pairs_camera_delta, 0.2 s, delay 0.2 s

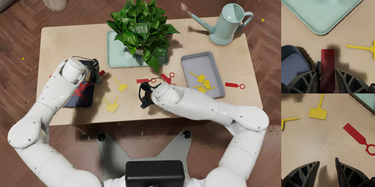R 29 13 1153, -34 0 94, 64 -73 23, 24. L -223 -93 1199, 27 -1 96, 74 64 -21, 24. Camera 1177, 0 -31 -95

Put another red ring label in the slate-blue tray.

R: position x=-125 y=+42 z=-9 rotation rx=-0.4 ry=-0.8 rz=-0.7 | L: position x=-97 y=-20 z=+36 rotation rx=+1.8 ry=-2.6 rz=-14.4 grip=-15
